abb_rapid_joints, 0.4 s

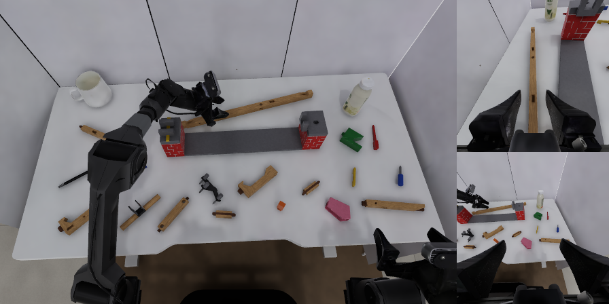R joints 10 0 -28 -6 63 6, 103 -312 249, 86 3 -51, 2 -100 -2, 100. L joints -12 140 -112 -54 49 96, 532 63 66, 27 -68 -68, -95 -28 -10, 45. Camera -5 23 834, 44 2 -90, 1 -100 -2
T_ROB_R: MoveAbsJ [9.5,-0.4,-28.1,-5.7,63.5,6.4], vmax, fine, tool0;
T_ROB_R: g_MoveTo 99.8;
T_ROB_L: MoveAbsJ [-12.5,140.2,-111.6,-53.7,48.6,96.2], vmax, fine, tool0;
T_ROB_L: g_MoveTo 45.4;

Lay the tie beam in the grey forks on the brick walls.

T_ROB_L: MoveAbsJ [-13.7,143.1,-114.4,-54.8,47.6,96.0], vmax, fine, tool0;
T_ROB_L: g_MoveTo 44.9;
